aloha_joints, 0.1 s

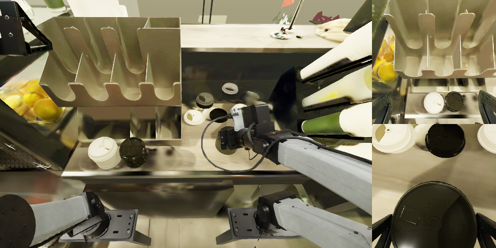R joints 13 59 26 -15 1 1, 276 -187 73, 65 13 -75, 21 -98 1, 92. L joints 28 69 121 -93 21 17, 207 289 439, 79 0 -61, 1 -100 0, 98. Camera -74 -3 548, 66 -2 -75, -1 -100 1
[0.486, 1.200, 2.107, -1.620, 0.375, 0.304, 1.00, 0.234, 1.037, 0.448, -0.257, 0.020, 0.016, 0.93]

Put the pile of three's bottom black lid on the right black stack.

[0.486, 1.200, 2.107, -1.620, 0.375, 0.304, 1.00, 0.232, 1.050, 0.420, -0.219, 0.005, 0.001, 0.86]
